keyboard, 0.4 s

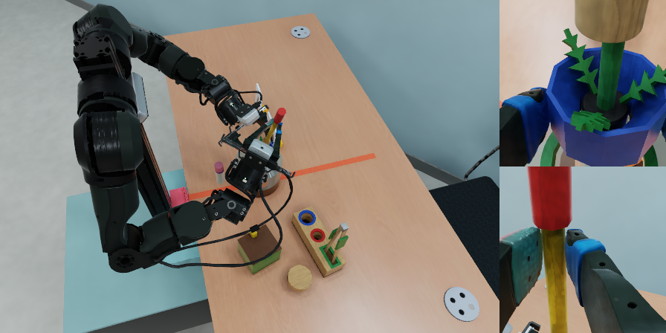R 53 557 492, 47 -35 81, 88 26 -40, 10. L 33 740 574, 62 53 -58, -75 17 -64, 50. Camera 922, 0 82 57, 100 0 0

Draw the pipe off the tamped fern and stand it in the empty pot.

R> f4 w1 x10 L> x42
